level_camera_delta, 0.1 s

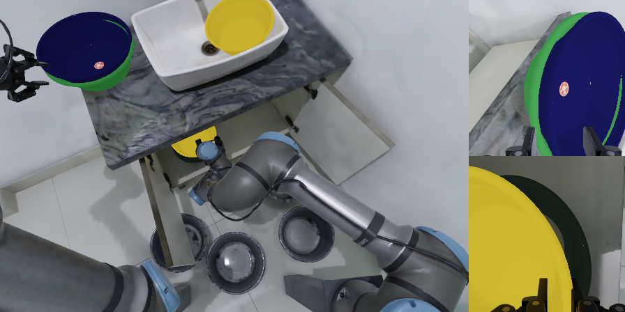R -165 1200 508, -18 92 35, 40 39 -83, 22. L -541 576 487, 21 74 65, 25 -68 69, 47. Camera 752, 0 93 38, 100 0 0

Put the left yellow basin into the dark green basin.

R500515501497499499478 L500500500500500500501
